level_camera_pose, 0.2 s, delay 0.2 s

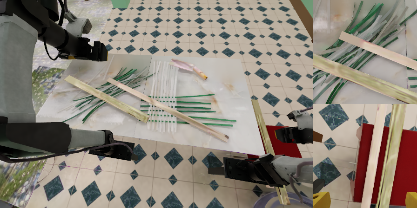R 554 602 157, 5 92 39, 99 -9 8, 65. L -269 304 379, 5 87 49, 99 2 -14, 94. Camera 619, -6 88 48, 100 7 0
R638650289505592539599491508065 L433576345505587549599502486094

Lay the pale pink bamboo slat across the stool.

R637642291512592538598484509065
